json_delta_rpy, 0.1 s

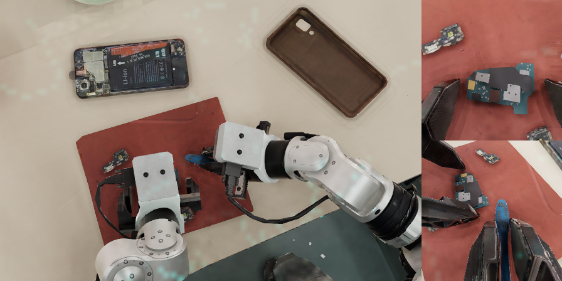R 288 -27 35, 43 72 -55, 86 -52 -2, 11. L 283 46 13, 61 -17 -77, -26 -97 1, 73. Camera 86 49 933, 24 -10 -97, -37 -93 0

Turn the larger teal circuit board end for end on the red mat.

{"right": {"grip": 0.00}, "left": {"position": {"x": -0.3, "y": 0.0, "z": 0.0}, "rotation": {"roll": -0.3, "pitch": -0.1, "yaw": -0.1}, "grip": 0.78}}
